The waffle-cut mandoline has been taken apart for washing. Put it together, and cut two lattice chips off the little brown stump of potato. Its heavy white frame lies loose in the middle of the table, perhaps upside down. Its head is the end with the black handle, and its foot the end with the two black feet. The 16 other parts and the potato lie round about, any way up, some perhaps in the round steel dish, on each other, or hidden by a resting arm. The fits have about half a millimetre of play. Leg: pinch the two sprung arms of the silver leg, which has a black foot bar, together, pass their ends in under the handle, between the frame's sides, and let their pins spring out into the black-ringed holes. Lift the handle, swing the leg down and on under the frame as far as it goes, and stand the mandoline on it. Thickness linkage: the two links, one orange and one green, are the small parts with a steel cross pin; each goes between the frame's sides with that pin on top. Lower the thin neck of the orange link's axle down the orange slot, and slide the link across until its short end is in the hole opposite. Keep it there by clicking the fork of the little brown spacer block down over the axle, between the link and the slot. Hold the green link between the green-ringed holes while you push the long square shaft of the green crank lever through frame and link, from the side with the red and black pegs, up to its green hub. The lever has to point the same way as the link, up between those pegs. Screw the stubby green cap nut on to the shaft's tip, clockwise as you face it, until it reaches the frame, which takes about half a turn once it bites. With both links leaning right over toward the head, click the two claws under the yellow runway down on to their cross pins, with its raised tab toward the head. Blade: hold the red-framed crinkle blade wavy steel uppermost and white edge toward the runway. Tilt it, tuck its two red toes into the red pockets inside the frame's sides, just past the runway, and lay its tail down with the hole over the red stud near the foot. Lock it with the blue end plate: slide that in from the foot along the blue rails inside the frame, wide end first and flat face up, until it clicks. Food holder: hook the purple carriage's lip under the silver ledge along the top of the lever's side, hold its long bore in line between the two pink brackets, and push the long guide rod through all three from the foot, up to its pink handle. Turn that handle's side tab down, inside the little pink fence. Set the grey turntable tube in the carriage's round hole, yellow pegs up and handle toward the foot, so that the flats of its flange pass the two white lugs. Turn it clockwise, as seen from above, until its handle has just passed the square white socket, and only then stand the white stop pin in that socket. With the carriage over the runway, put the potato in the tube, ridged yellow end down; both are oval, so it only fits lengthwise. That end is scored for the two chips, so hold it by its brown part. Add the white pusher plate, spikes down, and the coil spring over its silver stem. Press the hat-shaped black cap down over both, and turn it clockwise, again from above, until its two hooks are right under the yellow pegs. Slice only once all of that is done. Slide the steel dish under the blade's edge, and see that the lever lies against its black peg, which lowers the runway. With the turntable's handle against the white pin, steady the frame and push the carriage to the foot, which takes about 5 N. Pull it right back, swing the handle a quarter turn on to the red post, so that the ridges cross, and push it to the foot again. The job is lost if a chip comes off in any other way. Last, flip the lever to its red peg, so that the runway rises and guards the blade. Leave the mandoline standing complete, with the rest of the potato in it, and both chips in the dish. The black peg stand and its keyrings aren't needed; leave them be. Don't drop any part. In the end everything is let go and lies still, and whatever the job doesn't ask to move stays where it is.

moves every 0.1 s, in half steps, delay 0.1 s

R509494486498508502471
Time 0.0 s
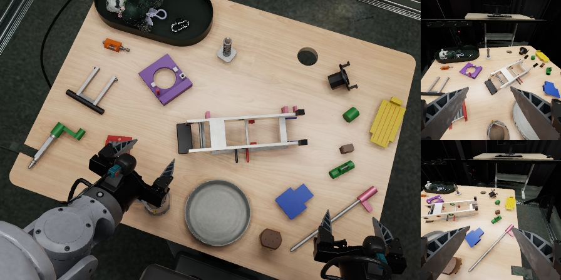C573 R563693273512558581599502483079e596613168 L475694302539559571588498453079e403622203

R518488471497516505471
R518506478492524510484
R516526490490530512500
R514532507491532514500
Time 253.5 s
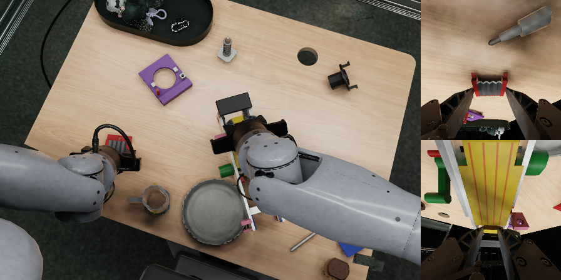C573 R514707323482577561404500472024e588629247 L449732315505587550400501509055e398614280

R499502504
R501502504
R500504502
R501504504
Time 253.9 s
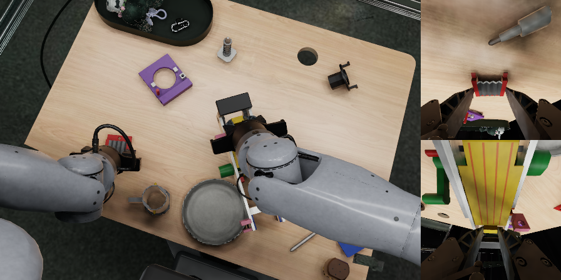C573 R514708323482577561404500472024e588629247 L449732315505587550400501509055e398614280

R501502504
hold
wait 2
R498504502
R499506504
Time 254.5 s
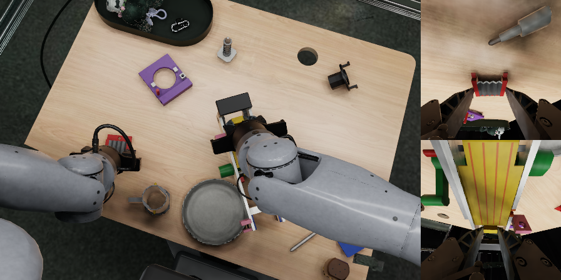C573 R514708323482577562404500472024e587630247 L449732315505587550400501509055e398614280

R498510502502500498490
R500510502
R500506500
hold
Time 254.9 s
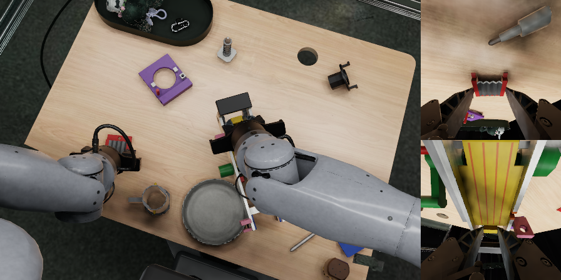C573 R514710324482576562404501471024e586630248 L449732315505587550400501509055e398614280

R500502500500500500514
R502502500500500500507
R502502500
hold
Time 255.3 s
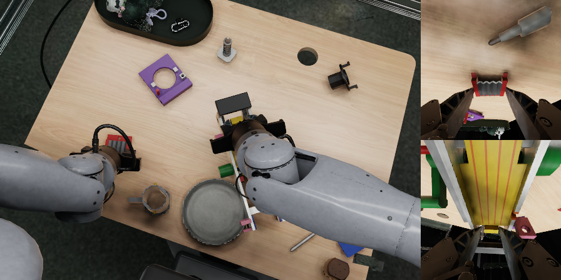C573 R514710324482576562404501471031e586630248 L449732315505587550400501509055e398614280

hold
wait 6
R502490491 L500486500
R504478483 L500470500
R506472480 L512452499500508500490
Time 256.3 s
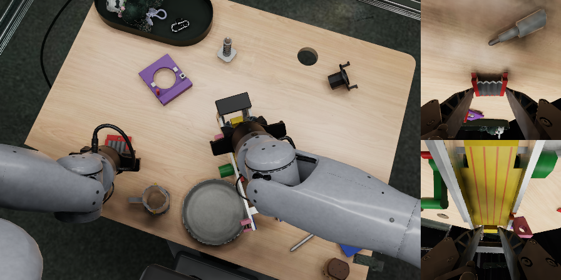C573 R514709322482576562404501471031e587630247 L449730315505587549400500509055e397613280

R509470484 L521440495502514500490
R511470485 L531448491502524498490
R511470485 L536464486500532500490
R519462477500506500519 L536472486500536500490
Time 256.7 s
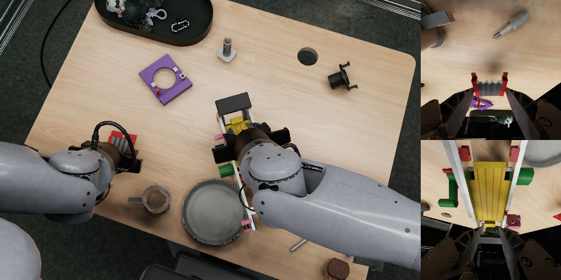C573 R515704318482577562404501471031e591628244 L454720313512587548403500524055e394607278

R528452467498510500519 L540476485500536498490
R542464460495518503510 L534482486500534500490
R554480457493528504500 L536484486502534500490
R539494471494520501500 L521490491502520500490
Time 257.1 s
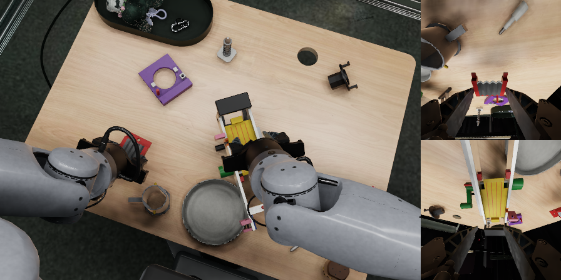C573 R521697310487578561402499481049e596626239 L461716310524587544413500549055e392603277

R535502472495520503500 L522490489500522498490
R547504465493530504500 L534486486500532498490
R554510457489534505500 L536484488500536500490
R554512457489534505500 L538486485500536500490
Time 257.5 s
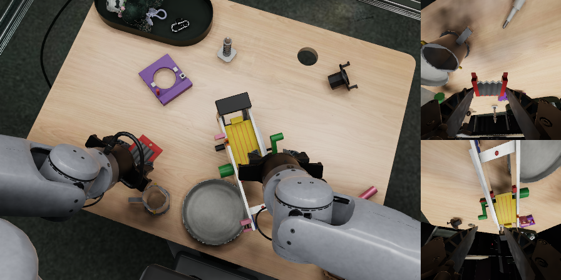C573 R530698303496582558400495500049e599626233 L467713307533587537425501566055e391602277

R556514459489534505500 L536486486500536500490
R554514459489534505500 L537488483500536500490
R557514461490534502500 L538488487502536500490
R557516461488534503500 L540488485502536498490
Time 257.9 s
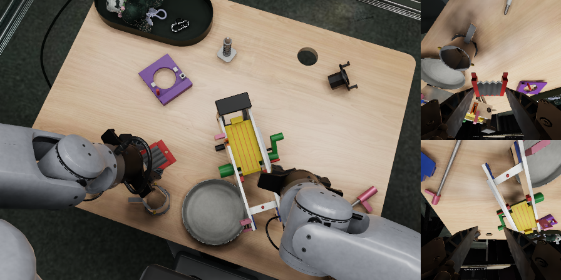C573 R541701294507586550404493526049e602625226 L475711304542587527445500584055e392601277

R556520459489534505500 L540488485500536498490e503508503
R557518463491534504500 L538490485500536500490e505510505
R558520458488534503500 L540490487502534500490
R557520463488534503500 L540490485500536500490
